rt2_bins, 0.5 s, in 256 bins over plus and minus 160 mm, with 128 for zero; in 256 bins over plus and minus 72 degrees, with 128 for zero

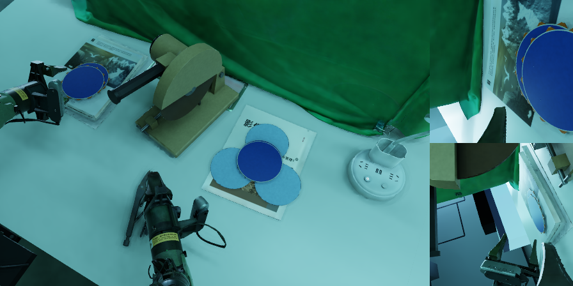R 283 -18 139, 68 70 -21, -31 1 -95, 26. L 391 344 121, 83 9 -55, -54 -15 -83, 76. Camera 106 -265 829, 41 23 -88, 50 -87 1

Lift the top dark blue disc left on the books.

0 127 129 129 128 128 128 188 128 129 129 128 128 127 57
